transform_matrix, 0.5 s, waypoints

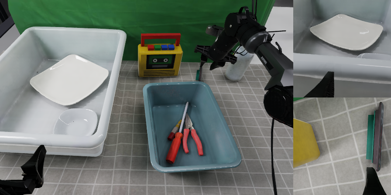R 578 -201 94, 37 7 -93, -22 -96 -16, 34. L 182 298 159, 97 1 -24, 2 -100 4, 100. Camera 18 42 516, 67 -2 -74, 0 -100 4
right matrix: 0.902 -0.220 0.371 0.578 -0.263 -0.962 0.071 -0.201 0.341 -0.162 -0.926 0.094; gripper: 0.034
left matrix: 0.244 0.021 0.970 0.182 0.044 -0.999 0.010 0.298 0.969 0.041 -0.244 0.159; gripper: 0.100

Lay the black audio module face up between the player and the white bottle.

done
